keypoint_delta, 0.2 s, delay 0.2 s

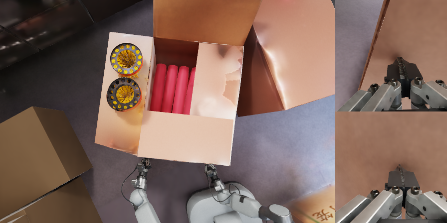R 274 1395 -225, -36 31 88, 83 -32 45, 0. L -138 1316 -182, 15 50 85, 93 -37 6, 0. Camera 1794, 0 100 8, 100 0 0

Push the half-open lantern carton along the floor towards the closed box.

R496502492501500500501500500 L497501496500501501500500501
